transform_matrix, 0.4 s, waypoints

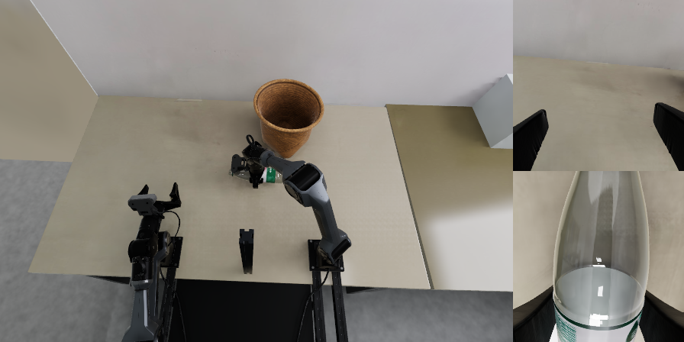R 321 -38 28, 9 -10 -99, 100 -3 9, 64. L 175 297 192, 98 3 -20, 6 -99 15, 100. Camera -197 -28 1050, 47 0 -89, 3 -100 2
right matrix: 0.035 0.995 0.092 0.321 0.995 -0.026 -0.097 -0.038 -0.094 0.095 -0.991 0.028; gripper: 0.064
left matrix: 0.193 0.063 0.979 0.175 0.162 -0.986 0.032 0.297 0.968 0.152 -0.200 0.192; gripper: 0.100

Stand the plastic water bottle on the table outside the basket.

right matrix: 0.172 0.933 0.317 0.319 0.956 -0.236 0.174 -0.026 0.237 0.273 -0.932 0.098; gripper: 0.058
